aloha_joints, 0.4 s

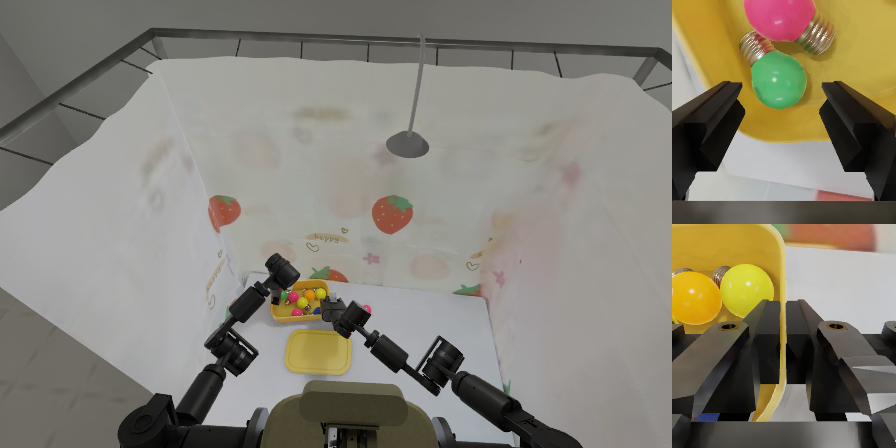R joints -46 115 41 -53 -11 65 53, 574 83 50, 69 18 -70, 14 -98 -10, 3. L joints 24 96 -44 -55 -27 102 58, 585 284 65, 24 11 -97, -97 13 -22, 50. Camera -85 19 1225, 67 4 -74, 5 -100 0
[0.417, 1.674, -0.771, -0.962, -0.472, 1.781, 1.010, 0.64, -0.796, 2.013, 0.717, -0.928, -0.197, 1.134, 0.929, 0.04]

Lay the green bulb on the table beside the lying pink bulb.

[0.421, 1.682, -0.756, -0.869, -0.479, 1.697, 1.037, 0.66, -0.796, 2.013, 0.717, -0.928, -0.196, 1.134, 0.929, 0.00]
